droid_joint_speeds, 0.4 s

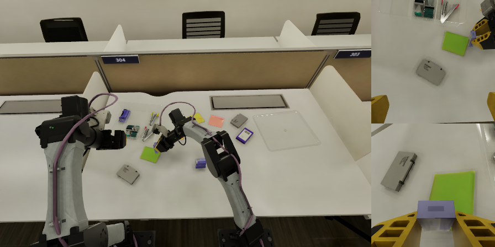R joints 29 137 107 -37 -51 -33, 397 135 76, -16 80 -58, 92 -9 -39, 27. L joints 12 78 98 -83 7 10, 277 271 314, 45 -2 -89, 0 -100 3, 91. Camera -82 -7 858, 62 0 -78, -2 -100 -2

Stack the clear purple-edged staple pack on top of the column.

[-0.08, -0.12, -0.13, -0.08, 0.10, 0.58, 1.00, 0.00, 0.00, 0.00, 0.00, 0.00, 0.00, 0.04]
